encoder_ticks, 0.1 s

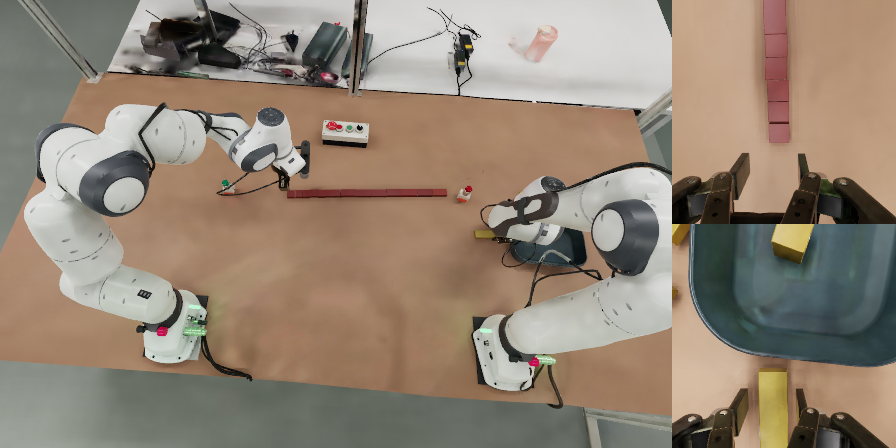R joints 12 5 -12 -163 9 168 78, 359 -534 26, 0 0 -100, -100 -9 0, 47. L joints -12 18 -23 -127 14 142 41, 460 217 96, 0 0 -100, -100 -9 0, 48. Camera -141 14 1178, 39 1 -92, 8 -100 2
2183,2099,1912,190,2147,3959,2930,47,1908,2251,1789,601,2206,3665,2516,48

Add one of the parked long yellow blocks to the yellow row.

2188,2076,1902,183,2119,3943,2953,48,1908,2251,1789,602,2206,3666,2516,47
